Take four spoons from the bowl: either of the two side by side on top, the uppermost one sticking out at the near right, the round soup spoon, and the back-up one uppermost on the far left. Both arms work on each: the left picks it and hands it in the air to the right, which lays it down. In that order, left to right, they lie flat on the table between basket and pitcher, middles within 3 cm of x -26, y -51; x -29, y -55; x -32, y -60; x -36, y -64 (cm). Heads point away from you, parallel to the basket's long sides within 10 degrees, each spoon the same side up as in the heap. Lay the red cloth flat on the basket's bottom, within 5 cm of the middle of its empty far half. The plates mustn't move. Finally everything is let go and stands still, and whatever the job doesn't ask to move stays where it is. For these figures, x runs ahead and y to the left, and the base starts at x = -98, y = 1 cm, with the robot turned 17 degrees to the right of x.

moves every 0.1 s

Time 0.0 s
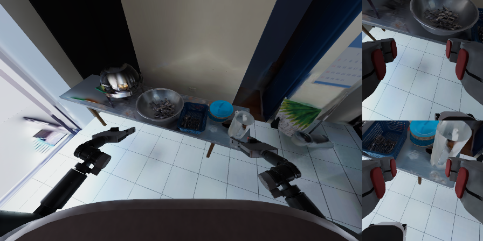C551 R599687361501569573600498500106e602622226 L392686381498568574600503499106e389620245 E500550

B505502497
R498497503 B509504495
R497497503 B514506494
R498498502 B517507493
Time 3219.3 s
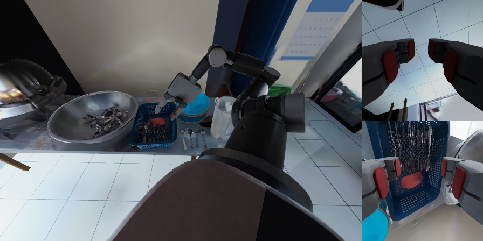C546 R478628384442581497419442495089e592560368 L378651188489599495462491408030e391596157 E445545

B482506500
B482506500
L500500500500500500507 B482506500
B482506500
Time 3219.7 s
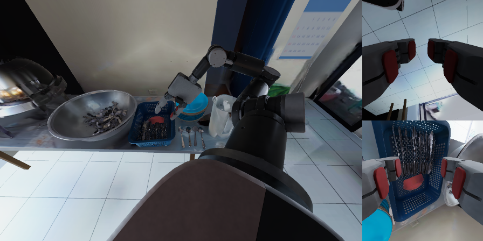C545 R476626390442581498419442496090e589558371 L372649195488599495461491409027e384594164 E445545

B482506500
L500499500500500500507 B482506500
B482506500
B482507500
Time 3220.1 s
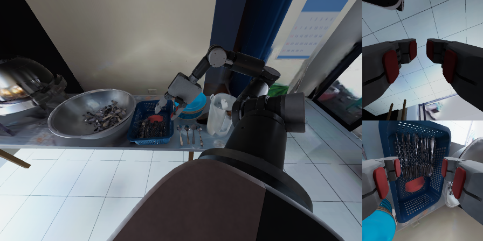C545 R475626387442581497419442496090e588559369 L373650192489599495461491408025e386594160 E445545

L500500500500500500505 B482507500
L500500500500500500508 B482507500
B482506500
B482506500
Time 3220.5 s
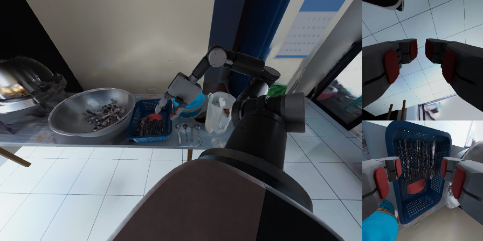C545 R473625387442581497419442495088e586558370 L372649191489599495462491408023e384593160 E445545

L500499500500500500509 B482506500
B482506500
B482506500
L500500500500500500507 B482506500
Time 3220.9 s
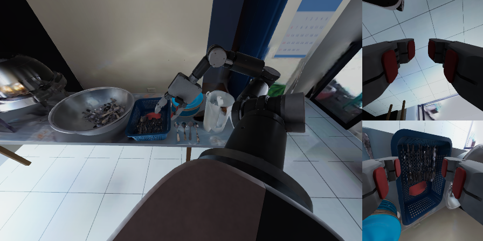C546 R477625386442581497419442496090e590557368 L375648190489599495461491408033e387593159 E445545

B482506500
B482506500
L500499500500500500506 B482506500
B482506500
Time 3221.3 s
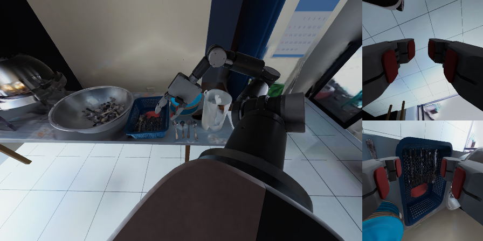C546 R475627387442581497419442495090e588560370 L374651191489599495462491408031e386595160 E445545

B482506500
B482506500
L500500500500500500509 B482506500
B482506500
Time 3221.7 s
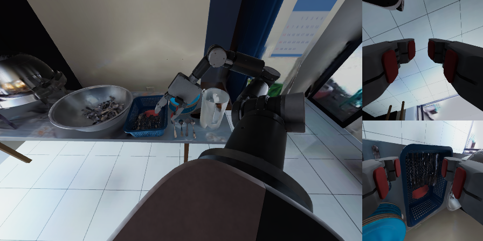C545 R478630385442581496419442495092e591562369 L378653189489599495462491408032e391598157 E445545

B482506500
L500500500500500500506 B482506500
B482506500
B482507500
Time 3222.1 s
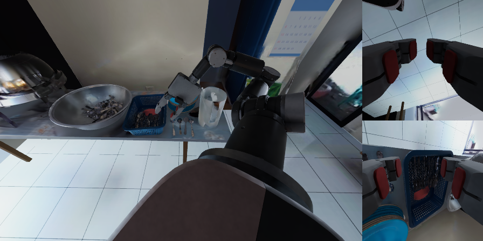C545 R476628390442581497419442496090e589560372 L374651195489599495461491408026e386596164 E445545

L500499500500500500505 B482507500
L501499500500500500507 B487505500
B491502500
hold
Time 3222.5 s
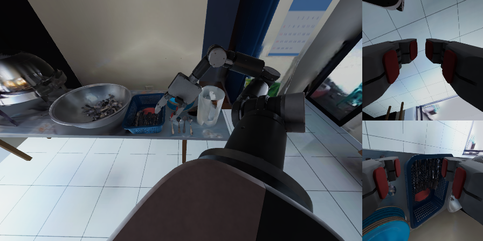C545 R473626388442581497419442495090e587558372 L373649192489599495462491408028e385594161 E445545

L500500500500500500509
hold
hold
L500499500500500500506
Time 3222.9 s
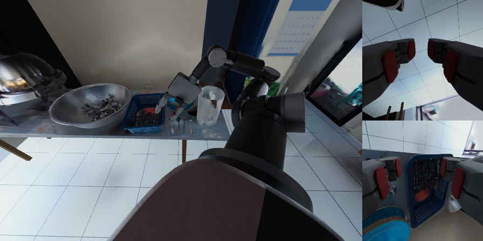C545 R473626388442581497419442495088e587558372 L373649192489599495462491408032e385594161 E445545

hold
hold
L500500500500500500505
L500500500500500500507
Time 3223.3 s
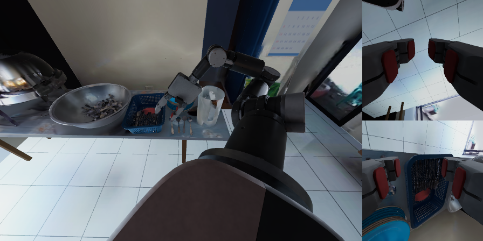C545 R473626388442581497419442495091e587558372 L373649192489599495462491408032e385594161 E445545

hold
hold
L500500500500500500508
hold
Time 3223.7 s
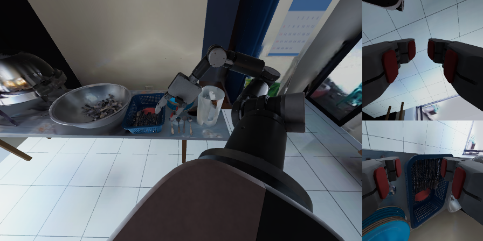C545 R473626388442581497419442495089e587558372 L373649192489599495462491408027e385594161 E445545

hold
L500499500500500500509
hold
hold
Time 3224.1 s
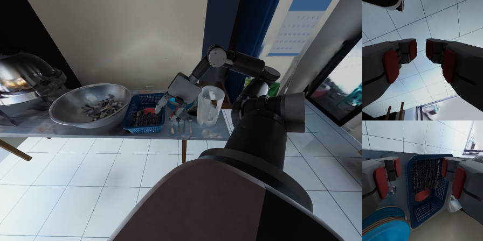C545 R473626388442581497419442495091e587558372 L373649192489599495462491408028e385594161 E445545

L500500500500500500506
L500500500500500500505
hold
hold
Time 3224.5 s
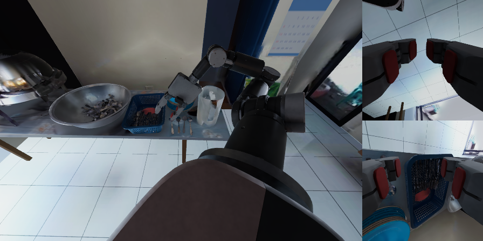C545 R473626388442581497419442495089e587558372 L373649192489599495462491408029e385594161 E445545

L500499500500500500506
hold
hold
L500500500500500500507
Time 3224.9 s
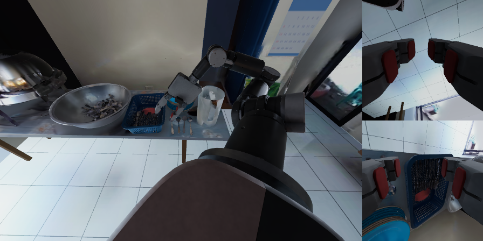C545 R473626388442581497419442495091e587558372 L373649192489599495462491408033e385594161 E445545

hold
hold
L500499500500500500506
L500500500500500500506
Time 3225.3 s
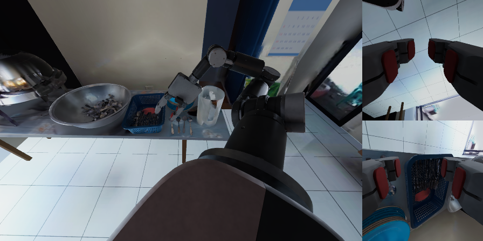C545 R473626388442581497419442495090e587558372 L373649192489599495462491408034e385594161 E445545

hold
hold
L500499500500500500508
hold
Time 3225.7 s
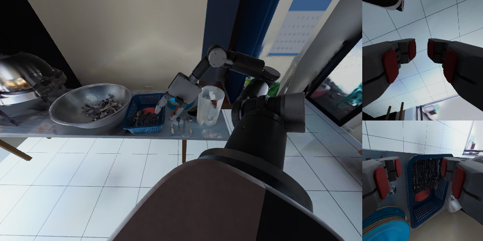C545 R473626388442581497419442495089e587558372 L373649192489599495462491408030e385594161 E445545

hold
L500500500500500500508
hold
hold
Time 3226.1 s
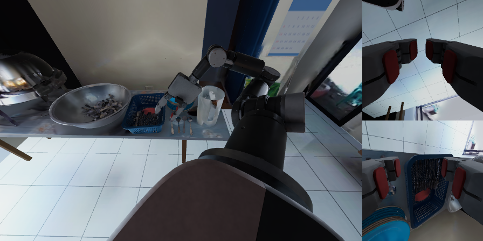C545 R473626388442581497419442495090e587558372 L373649192489599495462491408027e385594161 E445545

L500499500500500500506
hold
hold
hold
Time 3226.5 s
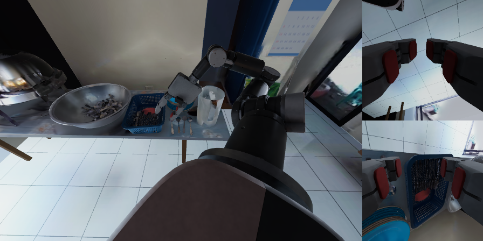C545 R473626388442581497419442495090e587558372 L373649192489599495462491408029e385594161 E445545

L500500500500500500507
hold
hold
L500499500500500500508
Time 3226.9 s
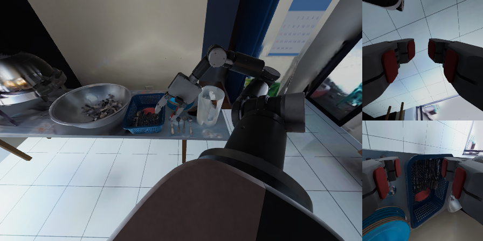C545 R473626388442581497419442495090e587558372 L373649192489599495462491408033e385594161 E445545

hold
hold
L500500500500500500506
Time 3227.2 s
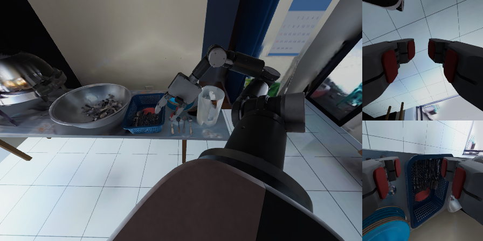C545 R473626388442581497419442495091e587558372 L373649192489599495462491408033e385594161 E445545

done
